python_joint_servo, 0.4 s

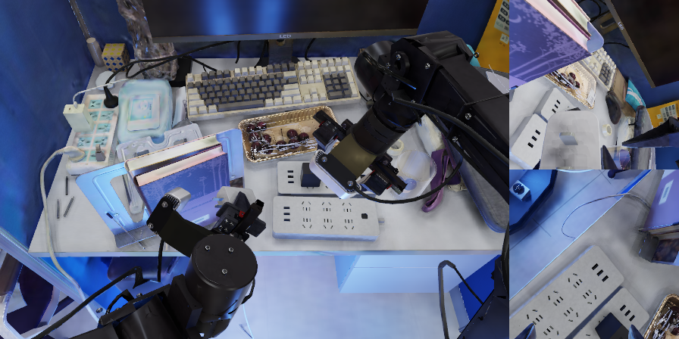R joints 5 100 99 -86 -26 -122, 318 -187 205, -4 45 -89, 79 56 25, 60. L joints -65 85 57 4 -45 -75, 282 -29 239, 89 -32 -32, 10 -56 82, 28. Camera 12 -10 718, 56 -10 -82, -19 -98 -1
right.servo_j([0.087, 1.740, 1.723, -1.496, -0.457, -2.122])
right.gripper.move(0.060)
left.servo_j([-1.139, 1.481, 0.998, 0.070, -0.786, -1.314])
left.gripper.move(0.028)

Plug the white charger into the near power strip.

right.servo_j([0.031, 1.665, 1.578, -1.490, -0.709, -1.943])
right.gripper.move(0.066)
left.servo_j([-1.169, 1.550, 0.778, 0.623, -0.710, -1.442])
left.gripper.move(0.000)
